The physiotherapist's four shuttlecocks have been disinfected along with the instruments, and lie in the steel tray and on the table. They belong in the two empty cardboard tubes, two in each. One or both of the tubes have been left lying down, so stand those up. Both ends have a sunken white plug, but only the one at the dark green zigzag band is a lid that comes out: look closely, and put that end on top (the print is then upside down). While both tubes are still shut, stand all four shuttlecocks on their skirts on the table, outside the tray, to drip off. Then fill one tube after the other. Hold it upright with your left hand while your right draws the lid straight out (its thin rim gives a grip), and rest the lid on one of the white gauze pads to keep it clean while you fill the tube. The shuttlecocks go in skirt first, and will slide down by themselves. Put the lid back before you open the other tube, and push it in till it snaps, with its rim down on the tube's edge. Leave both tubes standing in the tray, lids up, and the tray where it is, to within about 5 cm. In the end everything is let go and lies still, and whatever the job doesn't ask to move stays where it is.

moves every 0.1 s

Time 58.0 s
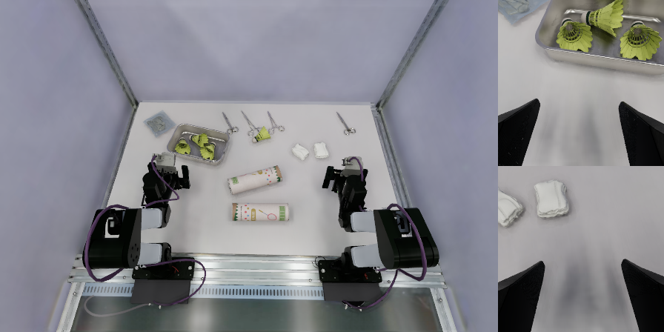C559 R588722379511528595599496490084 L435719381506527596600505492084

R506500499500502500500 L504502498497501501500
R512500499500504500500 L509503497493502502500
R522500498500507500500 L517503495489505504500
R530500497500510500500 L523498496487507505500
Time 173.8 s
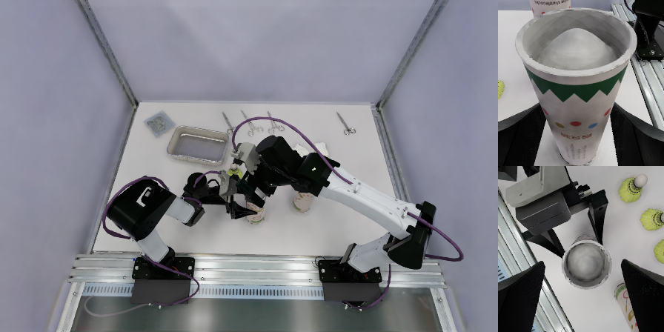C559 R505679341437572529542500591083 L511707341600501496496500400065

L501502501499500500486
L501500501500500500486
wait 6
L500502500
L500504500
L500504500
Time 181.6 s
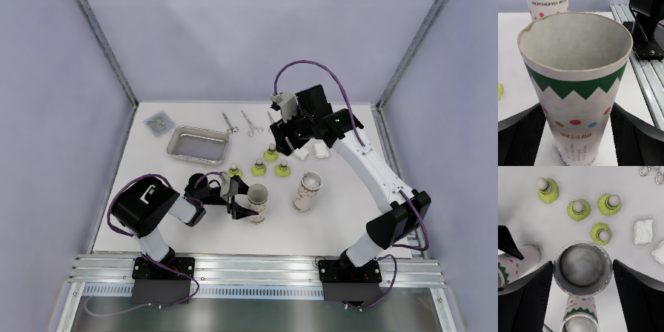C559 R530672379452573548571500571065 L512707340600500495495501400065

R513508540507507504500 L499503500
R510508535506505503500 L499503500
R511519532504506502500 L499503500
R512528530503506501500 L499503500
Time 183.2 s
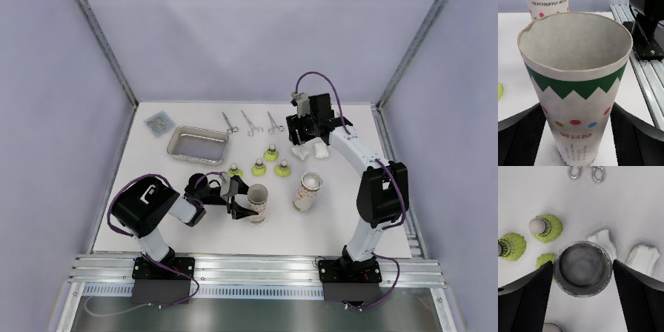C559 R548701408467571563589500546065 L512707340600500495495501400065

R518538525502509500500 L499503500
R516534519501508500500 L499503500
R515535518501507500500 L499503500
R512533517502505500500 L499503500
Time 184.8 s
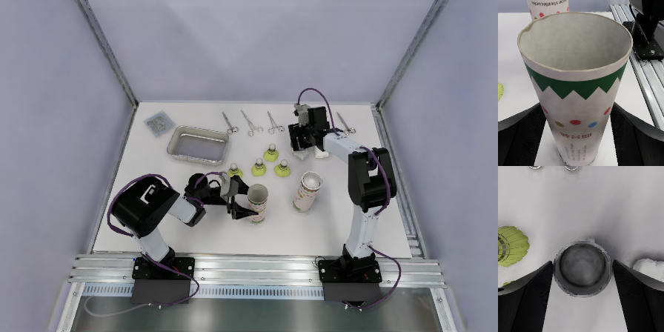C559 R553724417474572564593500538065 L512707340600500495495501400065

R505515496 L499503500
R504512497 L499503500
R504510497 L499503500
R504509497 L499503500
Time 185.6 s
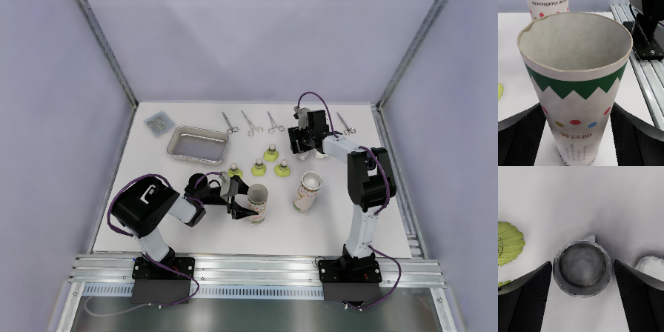C559 R554728416474573564593500537075 L512707340600500495495501400065

R502501501500500500516 L499503500
L499503500
L499503500
L499503500
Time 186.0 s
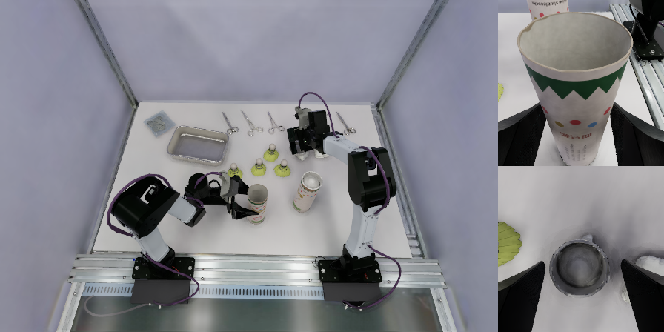C559 R555728416475573564593500537083 L512707340600500495495501400065

L499503500
L499503500
L499503500
L499503500
L499503500
L499503499
L499503500
L499503500
L499503500
L499503500
L499503500
L499503500
L499503499
L499503500
R499493499 L499503500
R499487497499500500500 L499503500
R497476496499501500500 L499503500
R494466495499502500500 L499503499
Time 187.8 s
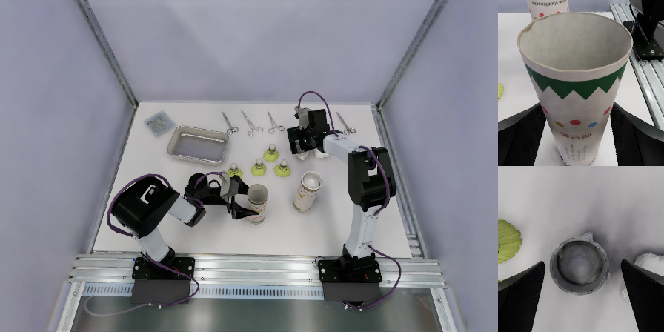C559 R555728415475574562593500537083 L512707340600500495495501400065

R483460487499501499500 L499503499
R473457479499499500500 L499503500
R461458474499495500500 L499503500
R454461473500491501500 L499503500
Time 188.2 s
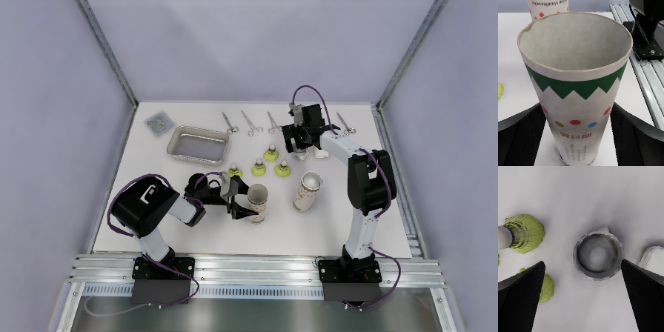C559 R547720411474577559592500540083 L512707340600500495495501400065

R458466477500490501500 L499503500
R460473478499489501490 L499503499
R459476479499488501490 L499503499
R455476479500486501492 L499503500
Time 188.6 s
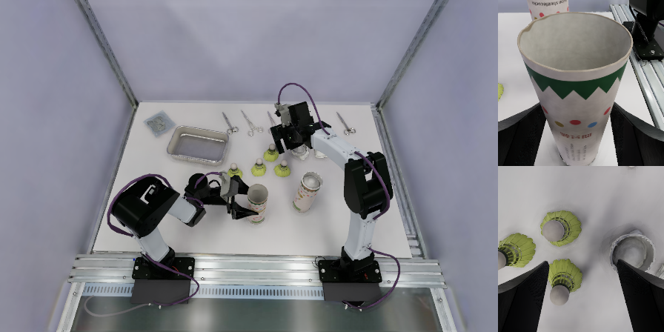C559 R536715406469578555587500549074 L512707340600500495495501400065

R465481483500488501500 L499503500
R463484482500487501492 L499503500
R462487482500486501492 L499503500
R455488481500484501494 L499503499
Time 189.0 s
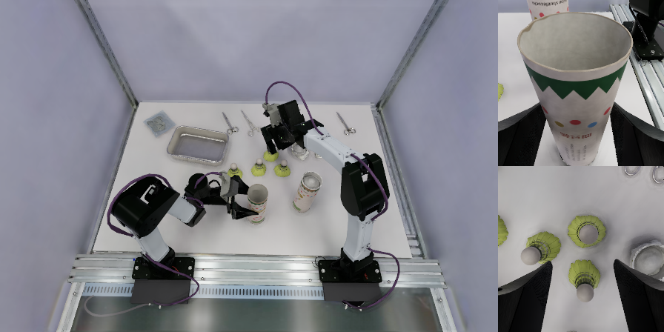C559 R526710403463577552582500558066 L512707340600500495495501400065

R460491483500485502500 L499503499
R458496482500485502493 L499503500
R460498481500485501493 L499503500
R454496480501483501494 L499503500
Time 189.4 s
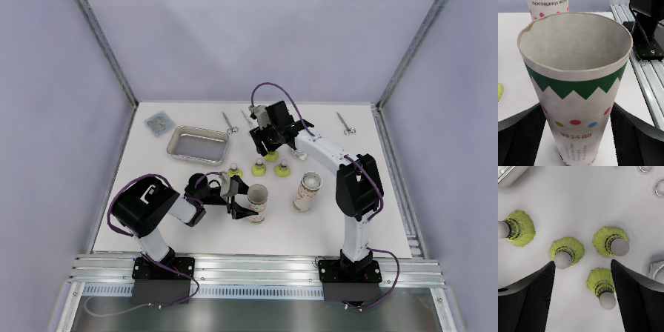C559 R514708399456576548574500567060 L512707340600500495495501400065

R459495482501485502500 L499503500
R457492483503484503493 L499503500
R458491487505484505494 L499503499
R453489489507483506495 L499503499
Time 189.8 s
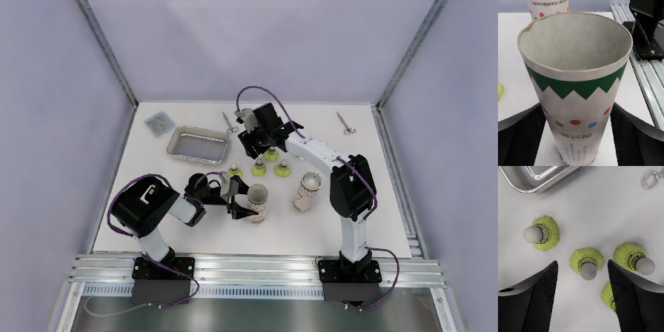C559 R503707395449574543565500576054 L512707340600500495495501400065

R456499484506484506493 L499503500
R462507481505486505494 L499503499
R471513481503488504500 L499503500
R480519481502490503500 L499503500
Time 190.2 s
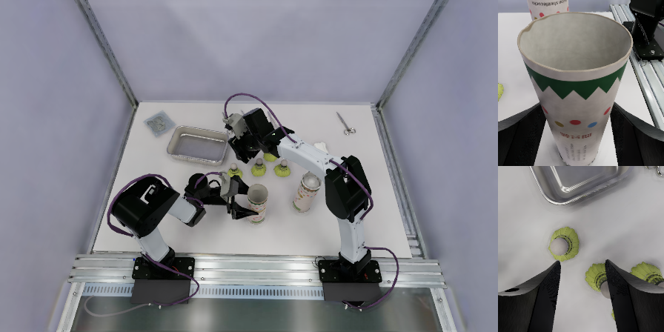C559 R494708391442571540556499583048 L512707340600500495495501400065

R487520483500492501500 L499503499
R490518485500494501500 L499503499
R491513486500495501500 L499503500
R492513486499495501500 L499503500
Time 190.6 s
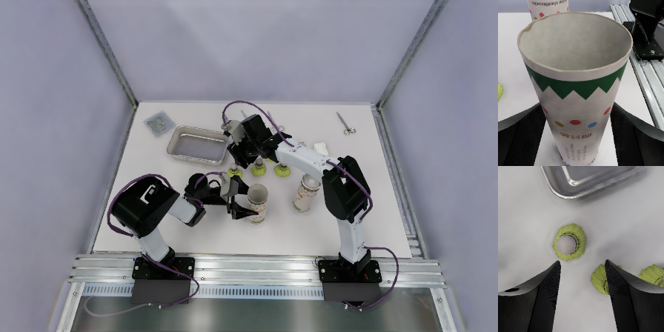C559 R493713388442572538554499584048 L512707340600500495495501400065

R493512486499495501500 L499503499
R494511486499495501500 L499503500
R494512486499495501500 L499503500
R494511486499495501500 L499503499
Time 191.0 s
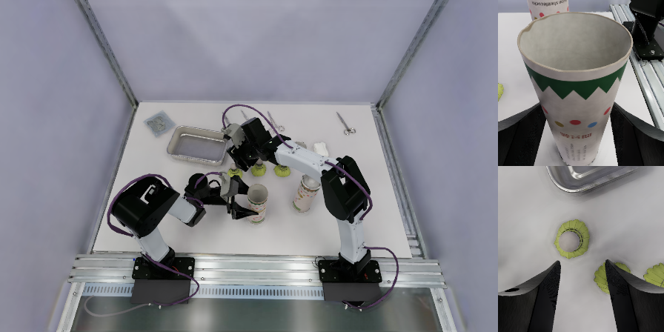C559 R494715387442573537553499585048 L512707340600500495495501400065

R493507488499495501500 L499503499
R493504490500496501500 L499503500
R493503491500496502500 L499503500
R493503491500496502500 L499503499
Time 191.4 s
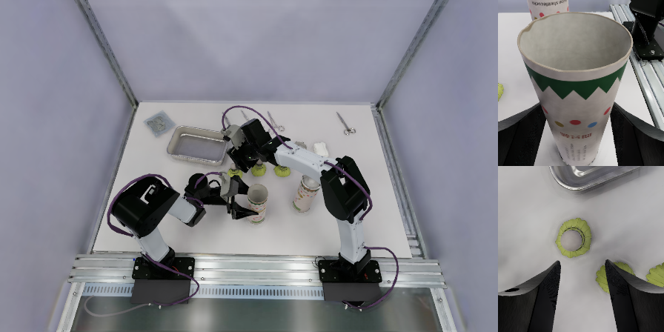C559 R493716386442573536552500585048 L512707340600500495495501400065

R493503491500496502500 L499503499
R494502492500496501500 L499503500
R496500494 L499503500
R498498498 L499503500
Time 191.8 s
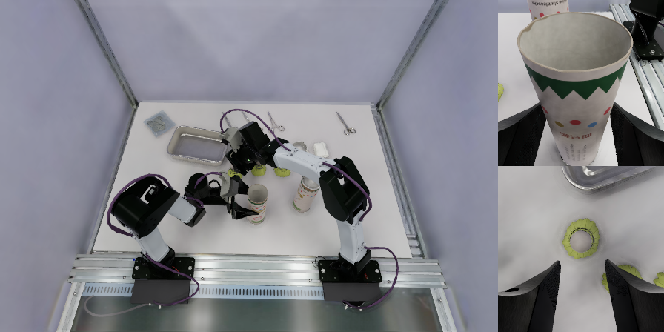C559 R492717384441573533549500587048 L512707340600500495495501400065

L499503500
R501498500 L499503500
R501497501 L499503500
R501497501 L499503499
R501497501 L499503500
R501497501 L499503500
R501497501 L499503499
R501497501 L499503500
R501498501 L499503499
R501498501 L499503500
R497501503 L499503500
R493504505 L499503499
R489508507 L499503500
R485512509 L499503500
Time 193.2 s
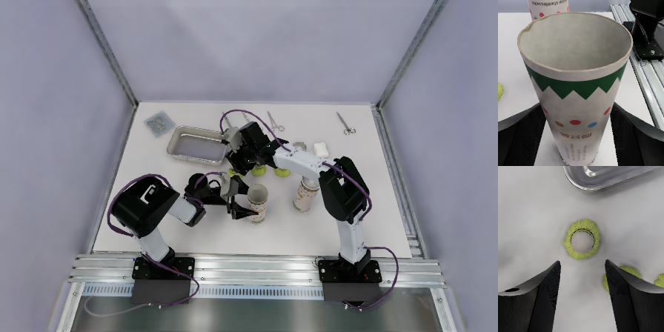C559 R491718384440573533549500587048 L512707340600500495495501400065

R483516511501501501500 L499503499
R482518510 L499503500
R484520508 L499503499
R484519508500501500500 L499503500
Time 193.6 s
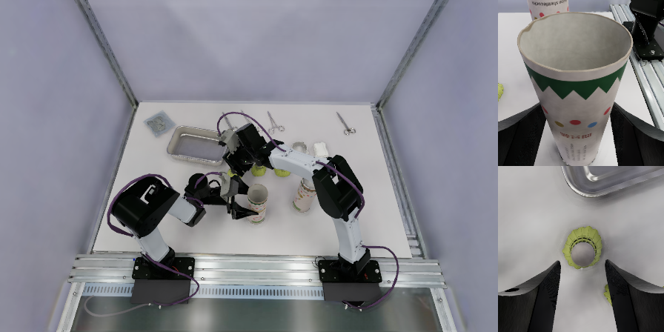C559 R488722385440573533548500588048 L512707340600500495495501400065

R487514509 L499503499
R489510508 L499503499
R492506507 L499503500
R492504506 L499503500
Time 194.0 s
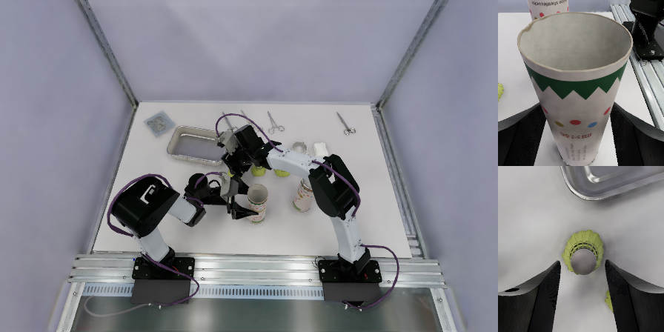C559 R487724385440573532548500588048 L512707340600500495495501400065

R492504506501502501472 L499503500
R492504506501502501472 L499503499
R494504505500502500480 L499503500
R497504503 L499503500
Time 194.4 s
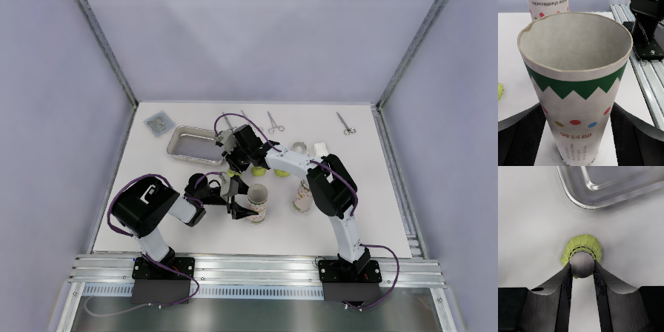C559 R486724387439572533548500588020 L512707340600500495495501400065

R499504501 L499503500
R502503499 L499503500
R502503499 L499503499
R503496498 L499503499
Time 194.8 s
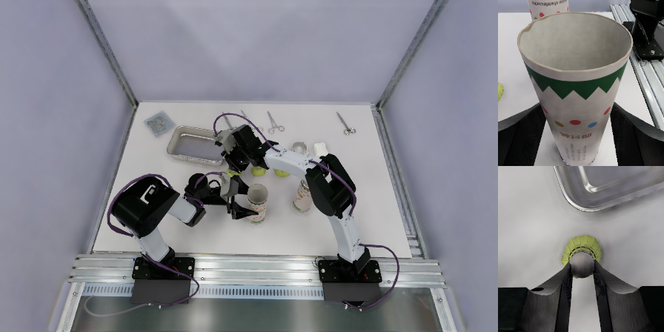C559 R485725387440572534549500587020 L512707340600500495495501400065

R503490497 L499503500
R505479494498499498500 L499503500
R507467492498499498500 L499503499
R513455484498498498500 L499503499
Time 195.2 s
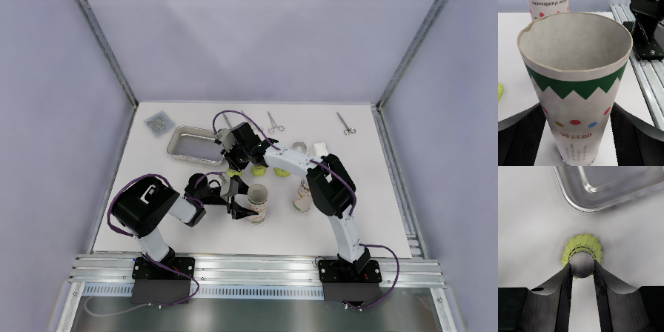C559 R485722387441574533549501587020 L512707340600500495495501400065

R520447476498498498500 L499503500
R527438468498497498500 L499503499
R529430466498497499500 L499503499
R531428463498497499500 L499503500
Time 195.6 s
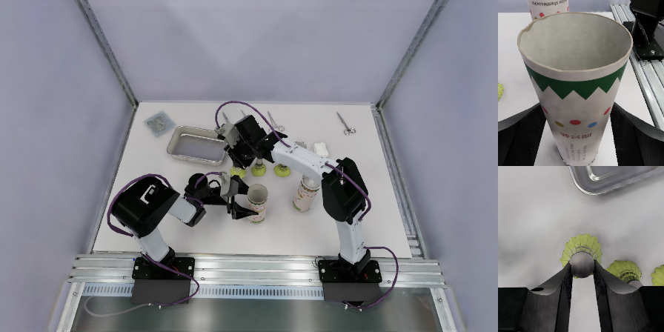C559 R491708381442575532549501587020 L512707340600500495495501400065

R532431461498496498500 L499503500
R534432459497496498500 L499503500
R535432457497495498500 L499503499
R534430457499496499500 L499503499
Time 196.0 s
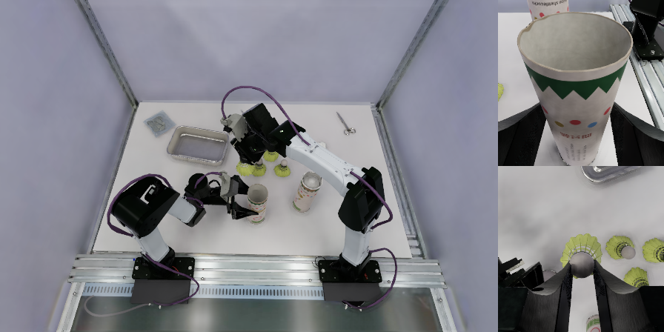C559 R497691375443576531549502587020 L512707340600500495495501400065

R534429457500496501500 L499503499
R535439451501497502500 L499503500
R537448446502497502500 L499503499
R538468443501498501500 L499503499
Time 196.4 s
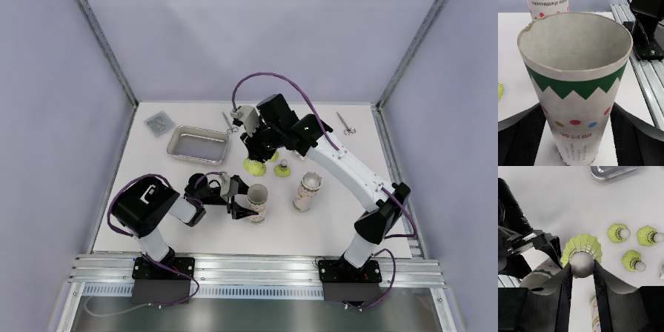C559 R505669363439571534547500588020 L512707340600500495495501400065

R538485444499500499500 L499503499
R537503451496502496500 L499503499
R528509466496503496500 L499503500
R513509473497500497500 L499503500
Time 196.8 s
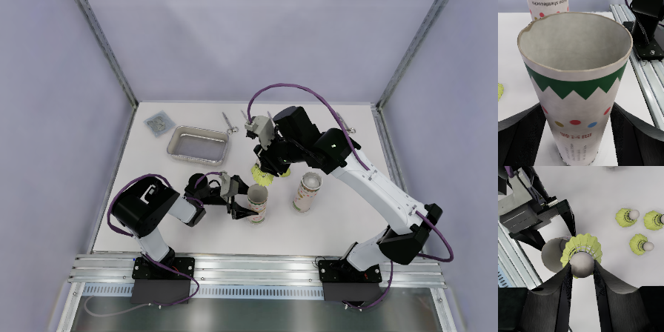C559 R513664351438570534547499588020 L512707340600500495495501400065

R503506477499498499500 L499503499
R498503477500497500500 L499503499
R498501479500497501500 L499503500
R501498486 L499503500
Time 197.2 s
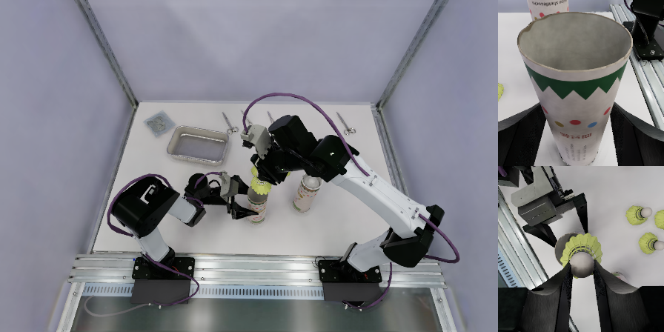C559 R511666344437572531544500590020 L512707340600500495495501400065

R503501491 L499503499
R503505494500500500500 L499503499
R503509494500499499500 L499503499
R502509494 L499503499
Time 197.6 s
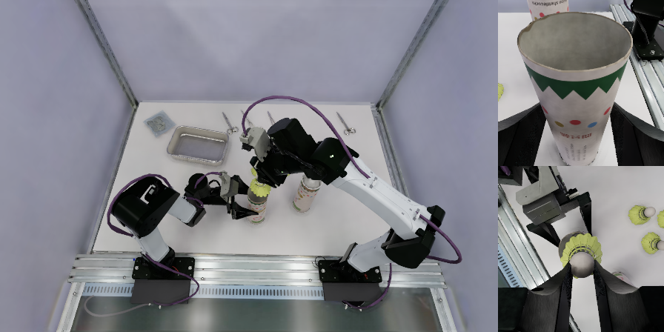C559 R510666343437572531544500590020 L512707340600500495495501400065

R502510494500498499500 L499503500
R502509494 L499503499
R502505495 L499503499
R503503496 L499503499
